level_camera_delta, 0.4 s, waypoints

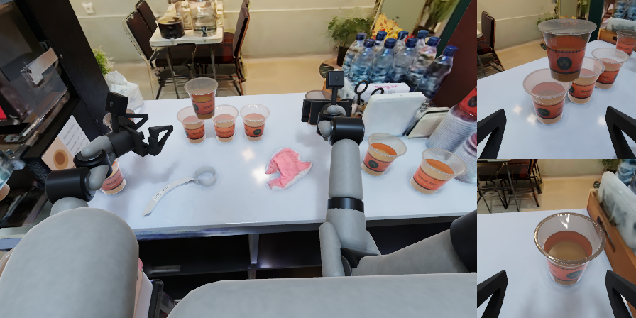R 245 412 623, 3 34 94, 100 0 -3, 89. L -219 369 490, 54 15 83, 84 0 -55, 89. Base. Camera 530, -1 72 70, 100 2 0

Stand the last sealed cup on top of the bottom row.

R521503504500504499501 L500500500500500500501 B500500500
